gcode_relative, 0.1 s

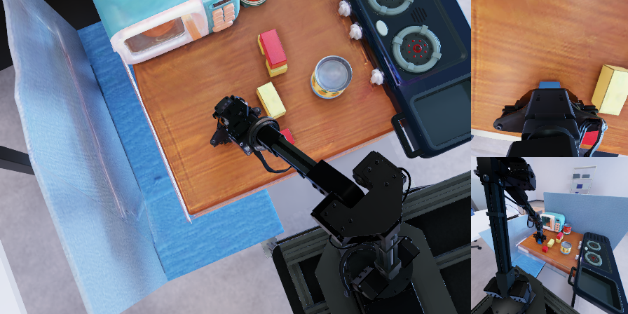R 292 137 21, 0 0 -100, 27 -96 0, 29. Camera 149 188 956, 11 -4 -99, -34 -94 0

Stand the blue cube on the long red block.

G91 G1 X1.3 Y-2.0 Z13.0 A0.0 B0.2 C-1.0 S17.2
